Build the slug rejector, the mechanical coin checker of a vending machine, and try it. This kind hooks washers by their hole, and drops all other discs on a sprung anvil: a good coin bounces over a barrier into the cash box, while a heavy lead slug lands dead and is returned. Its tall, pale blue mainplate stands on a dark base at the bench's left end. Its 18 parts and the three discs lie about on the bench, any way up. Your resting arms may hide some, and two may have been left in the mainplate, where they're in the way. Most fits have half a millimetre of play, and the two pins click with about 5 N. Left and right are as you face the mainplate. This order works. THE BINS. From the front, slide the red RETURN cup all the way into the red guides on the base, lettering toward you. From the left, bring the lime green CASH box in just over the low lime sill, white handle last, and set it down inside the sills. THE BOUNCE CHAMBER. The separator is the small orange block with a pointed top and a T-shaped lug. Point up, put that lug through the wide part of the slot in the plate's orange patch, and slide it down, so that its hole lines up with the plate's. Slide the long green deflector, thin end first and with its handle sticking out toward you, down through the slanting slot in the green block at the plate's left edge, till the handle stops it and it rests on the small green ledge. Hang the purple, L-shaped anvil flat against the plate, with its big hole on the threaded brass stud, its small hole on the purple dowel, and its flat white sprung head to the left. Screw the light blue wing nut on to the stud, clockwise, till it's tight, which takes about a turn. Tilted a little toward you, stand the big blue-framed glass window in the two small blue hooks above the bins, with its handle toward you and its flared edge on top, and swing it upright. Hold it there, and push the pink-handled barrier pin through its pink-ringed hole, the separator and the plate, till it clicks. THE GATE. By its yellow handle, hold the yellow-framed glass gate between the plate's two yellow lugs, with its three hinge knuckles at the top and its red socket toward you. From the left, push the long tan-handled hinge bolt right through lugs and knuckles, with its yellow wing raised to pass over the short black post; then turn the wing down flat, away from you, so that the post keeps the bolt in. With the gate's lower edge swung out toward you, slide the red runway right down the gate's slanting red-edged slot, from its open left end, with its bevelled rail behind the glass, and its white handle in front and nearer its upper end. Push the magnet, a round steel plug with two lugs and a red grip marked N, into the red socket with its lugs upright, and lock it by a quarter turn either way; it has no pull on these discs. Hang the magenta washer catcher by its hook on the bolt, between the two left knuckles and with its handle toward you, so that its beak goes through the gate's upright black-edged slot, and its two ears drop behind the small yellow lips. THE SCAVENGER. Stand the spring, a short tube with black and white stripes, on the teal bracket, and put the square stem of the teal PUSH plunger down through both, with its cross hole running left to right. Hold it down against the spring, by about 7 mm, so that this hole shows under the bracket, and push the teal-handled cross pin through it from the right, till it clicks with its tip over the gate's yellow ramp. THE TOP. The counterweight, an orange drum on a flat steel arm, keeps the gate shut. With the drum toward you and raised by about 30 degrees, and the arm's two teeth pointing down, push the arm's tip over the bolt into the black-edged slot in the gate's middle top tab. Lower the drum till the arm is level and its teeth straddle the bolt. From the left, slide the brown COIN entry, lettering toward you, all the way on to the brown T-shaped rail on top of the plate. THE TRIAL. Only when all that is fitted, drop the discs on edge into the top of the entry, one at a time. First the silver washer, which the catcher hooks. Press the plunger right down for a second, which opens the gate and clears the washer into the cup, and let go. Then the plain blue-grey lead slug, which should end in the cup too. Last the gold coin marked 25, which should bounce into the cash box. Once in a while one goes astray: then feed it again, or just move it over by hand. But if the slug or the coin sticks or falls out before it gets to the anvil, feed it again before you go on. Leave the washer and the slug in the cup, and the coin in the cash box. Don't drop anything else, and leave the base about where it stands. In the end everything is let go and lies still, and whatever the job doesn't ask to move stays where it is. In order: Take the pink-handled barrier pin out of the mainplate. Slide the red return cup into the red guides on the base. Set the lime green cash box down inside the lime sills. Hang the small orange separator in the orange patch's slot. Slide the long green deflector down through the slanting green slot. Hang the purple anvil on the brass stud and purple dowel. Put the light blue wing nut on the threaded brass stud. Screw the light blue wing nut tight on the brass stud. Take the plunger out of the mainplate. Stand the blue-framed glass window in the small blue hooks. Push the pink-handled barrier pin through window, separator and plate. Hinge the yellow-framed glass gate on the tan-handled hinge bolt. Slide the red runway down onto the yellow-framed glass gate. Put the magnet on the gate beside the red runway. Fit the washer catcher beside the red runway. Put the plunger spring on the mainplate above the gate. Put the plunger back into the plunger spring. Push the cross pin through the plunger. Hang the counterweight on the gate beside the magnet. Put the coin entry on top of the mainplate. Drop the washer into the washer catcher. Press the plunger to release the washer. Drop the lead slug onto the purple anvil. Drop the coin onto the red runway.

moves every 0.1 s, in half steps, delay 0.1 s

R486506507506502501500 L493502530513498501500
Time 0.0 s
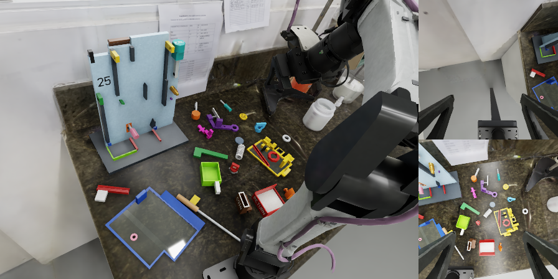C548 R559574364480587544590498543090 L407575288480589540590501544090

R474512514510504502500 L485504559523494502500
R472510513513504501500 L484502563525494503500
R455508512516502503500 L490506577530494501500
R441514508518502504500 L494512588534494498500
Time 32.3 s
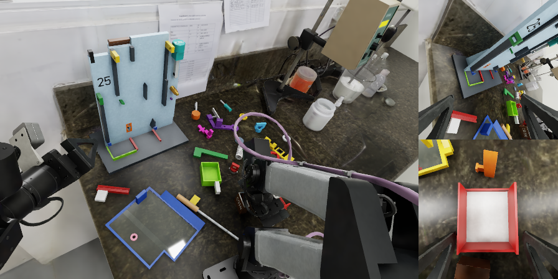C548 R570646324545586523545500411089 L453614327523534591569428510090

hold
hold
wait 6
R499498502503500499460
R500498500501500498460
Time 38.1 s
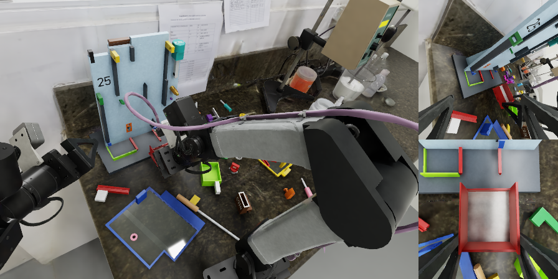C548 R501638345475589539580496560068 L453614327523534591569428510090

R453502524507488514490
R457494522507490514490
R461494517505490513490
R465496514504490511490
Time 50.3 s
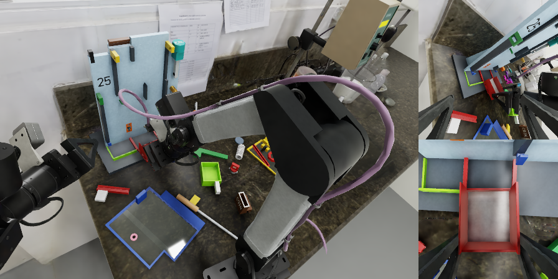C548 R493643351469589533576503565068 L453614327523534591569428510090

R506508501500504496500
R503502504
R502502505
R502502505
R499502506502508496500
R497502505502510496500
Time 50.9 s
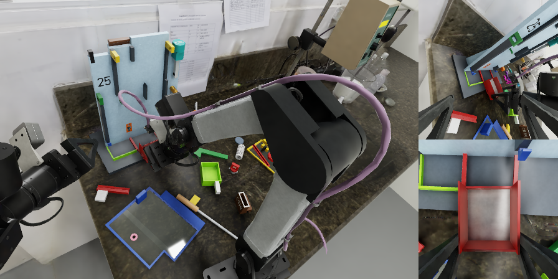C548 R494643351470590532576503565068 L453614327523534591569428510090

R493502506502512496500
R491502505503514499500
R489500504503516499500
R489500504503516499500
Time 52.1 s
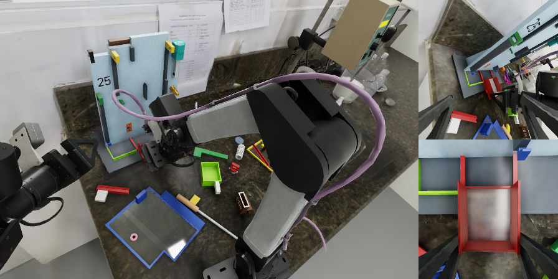C548 R492644351473590534580501560068 L453614327523534591569428510090

R476488533514502507500
R475488535514502507500
R472488540514502507500
R470488541516502508500
R470488541514502509500
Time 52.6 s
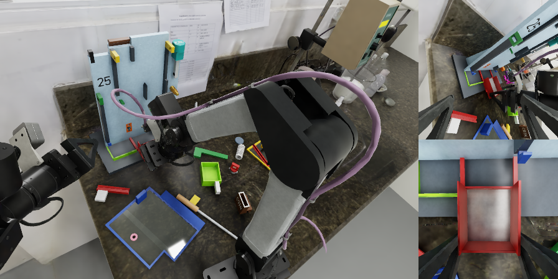C548 R491644353473590534580501560068 L453614327523534591569428510090

R472484540514502509500
R472484540514502509500
R474484536512500508500
R474484536513500506500
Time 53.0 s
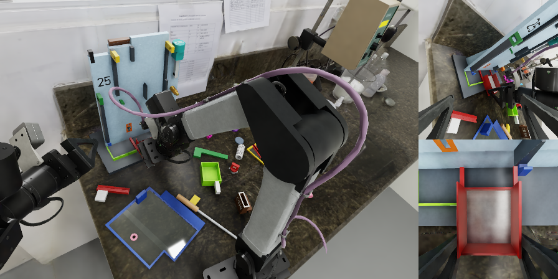C548 R489644355473590535580501560068 L453614327523534591569428510090

R474484536510500507500
R475484535510502507500
R476482533510500507500
R476482533510500507500
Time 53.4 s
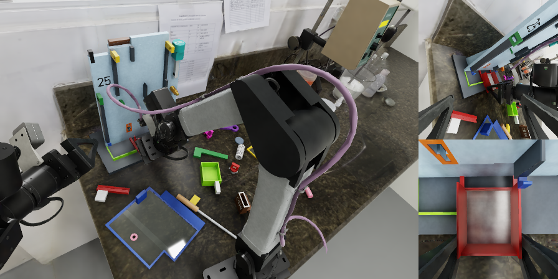C548 R488644358472589536580501560068 L453614327523534591569428510090

R476480533512500508500
R478480532512500508500
R478476532514502509500
R476472533515502509500
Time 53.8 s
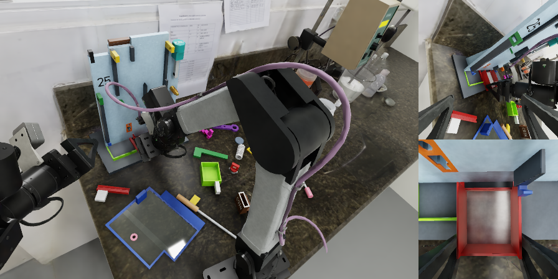C548 R487644359472589536580501560068 L453614327523534591569428510090

R475470535515502509500
R475470535515502509500
R476470533515502509500
R478470532515500509500
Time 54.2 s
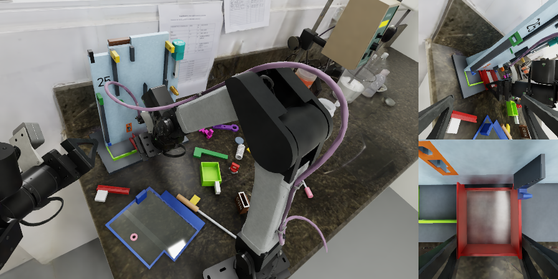C548 R486644360472589536580501560068 L453614327523534591569428510090

R479470530515500509500
R479470530515500509500
R479470530515500509500
R480470528514500509500
R482472525514500509500
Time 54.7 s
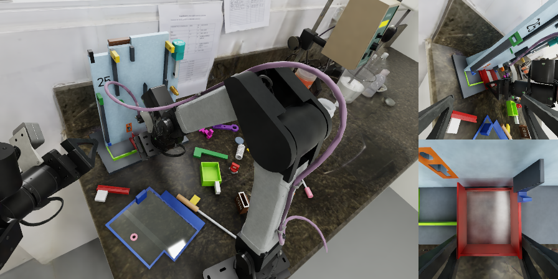C548 R486644360471588537580501560068 L453614327523534591569428510090

R483472523512500508500
R484472521512500508500
R484474521512502508500
R484474521512502508500
R487478518508500506500
R491484515507500503500
R494490513505500503500
R495494511504500500500
R498496510503500499500
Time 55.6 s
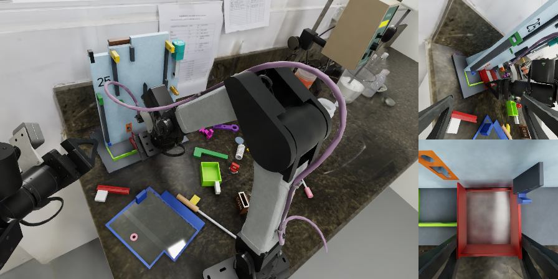C548 R486644360471588538580500560068 L453614327523534591569428510090

R491494514
R488492516504502502500
R491492515
R492492512
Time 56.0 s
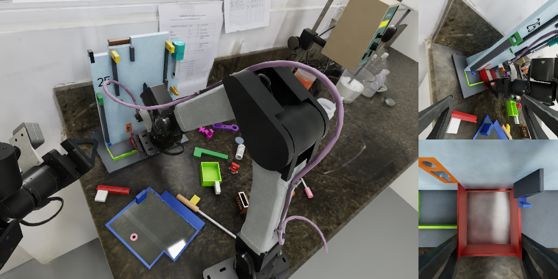C548 R485644362471588538579500561068 L453614327523534591569428510090

R494492508
R493492510
R493490510503502504500
R492488512504502506500
R492488516504502506500
R489484519507502508500
R485480522509502509500
R483478523509502509500
R483478523509502509500
R483478523509502509500
R483478523509502509500
R483478523509502509500
R483478523509502509500
R483478523509502509500
R483478523509502509500
R483478523509502509500
R487482518507502508514
R491486515506502505505
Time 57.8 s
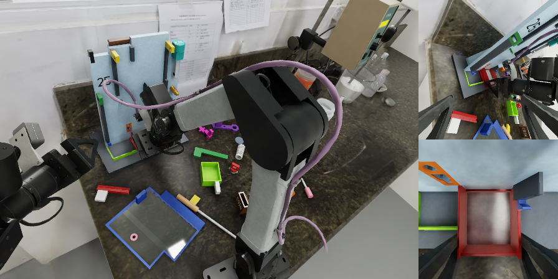C548 R483642364470586541580499560074 L453614327523534591569428510090

R502502496497500501500
R508512484493500497500
R512516479491500496500
R514518475489500495500
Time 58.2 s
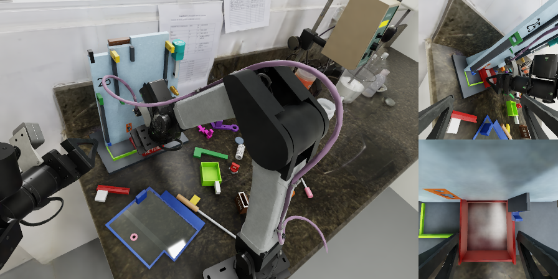C548 R483642365470586542580499560074 L453614327523534591569428510090

R514518475489500495500
R514518475489500495500
R513518477489500495500
R513518477489500495500
R513518477489500495500
R513518477489500495500
R513518477489500495500
R513518477489500495500
R514518475489500495500
R513518477489500495500
R513518477489500495460
R513518477489500495460
R516518479490500493460
R516518479492500494460
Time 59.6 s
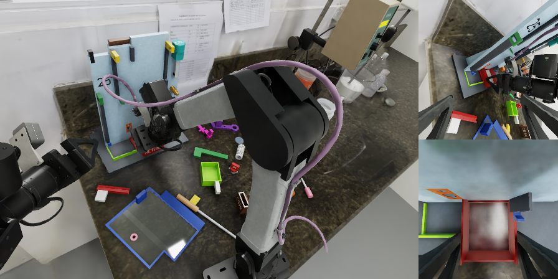C548 R483642364469586541580500560068 L453614327523534591569428510090

R516518479492500494460
R516518479492500494490
R516518481492500494490
R516518481492500494490
R516518481492500494490
R516516481492500494490
R515516483492500494490
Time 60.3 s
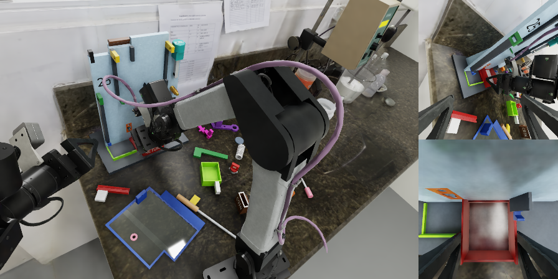C548 R483642364469585541580500560068 L453614327523534591569428510090

R515516483492500494490
R514516484492500494490
R512512488494500493509
R511508494496500494500
R510506498498500495500
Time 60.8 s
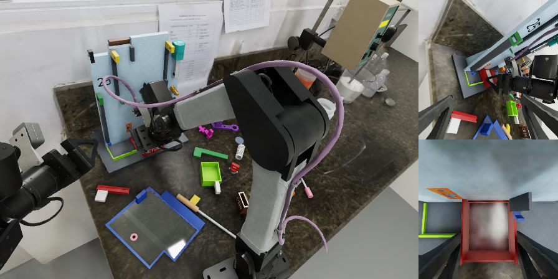C548 R483642364469585541580500560068 L453614327523534591569428510090

R507502503503502495500
R507498508503502495500
R506498507504502497500
R500494509
R498492510504502500500
R498488510
R495486511505502503500
R494484513505502503500
R492482516507502503500
R492480518508502506500
R488476521510500507500
R484472525512502508500
R481470526514502509500
R483470527512502508500
R484470525512502508500
R483470527512502508500
R483470527512502508500
R483470527512502508500
R484470525512502508500
R484472525512502508500
R484472525512502508500
R484472525512500508514
R485472524512500508505
R484476521511500510500
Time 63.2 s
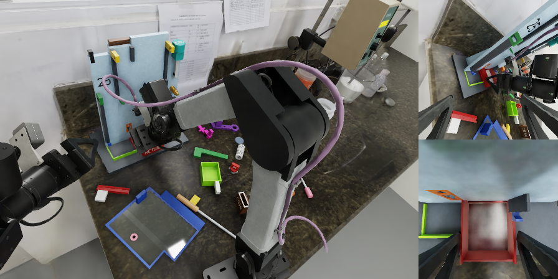C548 R483641365469585542580499560078 L453614327523534591569428510090

R482476520511500510500
R482476520508500511500
R482476520508500511500
R480476519508500511500
R482476520508500511500
R482476520508500511500
R492492503502500505500
R504508486494500499500
R508496482494500499500
R513484477494500499500
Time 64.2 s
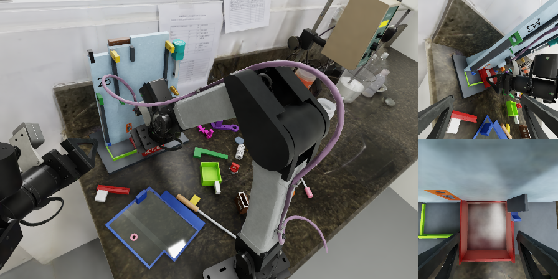C548 R483641365470585543580499560074 L453614327523534591569428510090

R518478471492500498500
R526482464489500495500
R530482463489500495500
R535478463489502495500
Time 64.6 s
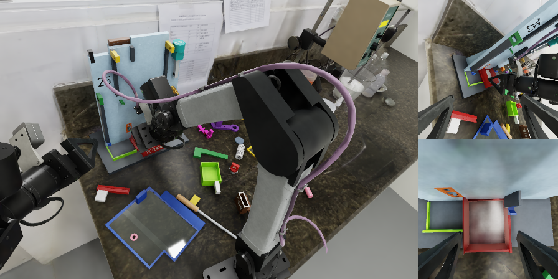C548 R487637362473587541581498558074 L453614327523534591569428510090

R535478463487502499500
R538482461484504497500
R555514444468504489500
R573546424454506481500
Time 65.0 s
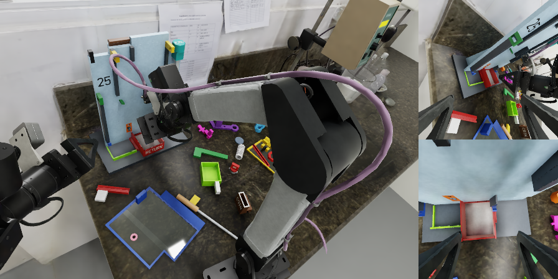C548 R490627365472584547584498554074 L453614327523534591569428510090

R587556413445508476500
R589550405442508477500
R590544403438510477500
R591542399435512478500
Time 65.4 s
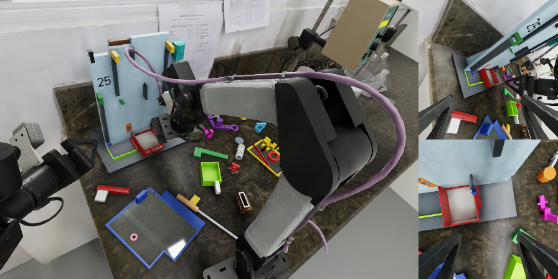C548 R503629362484591537589497546074 L453614327523534591569428510090

R590542397432516479500
R589544394429518482500
R581546392426518483500
R573548395425518485500
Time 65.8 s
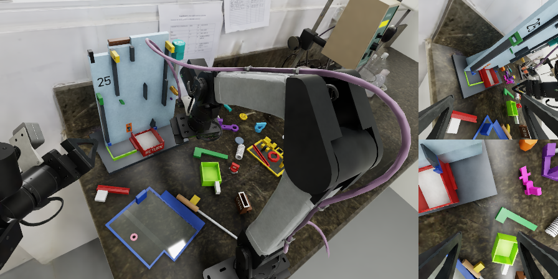C548 R516628359495597524594497534074 L453614327523534591569428510090

R549552399433510488500
R541552398434512491500
R535548402435512494500
R530544408436512494500
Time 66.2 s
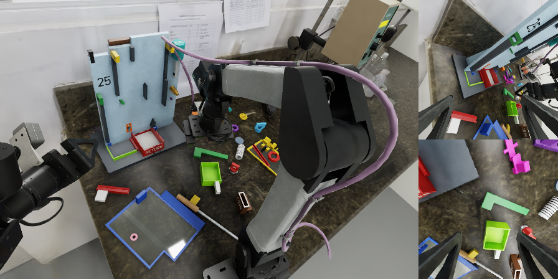C548 R524631357502600508597497524074 L453614327523534591569428510090

R526544411438512495500
R520542410440512496500
R517538411442512497500
R512534413445508499500
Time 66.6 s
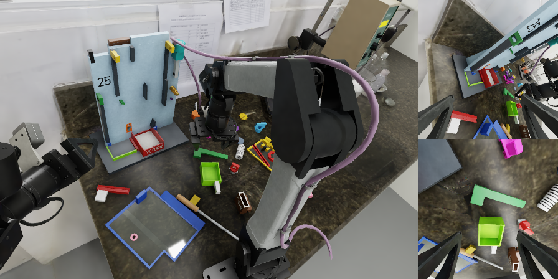C548 R528633356504600499598496518074 L453614327523534591569428510090

R508532417449506500500
R506534421449506500500
R506536426449508500500
R505534423451506501500
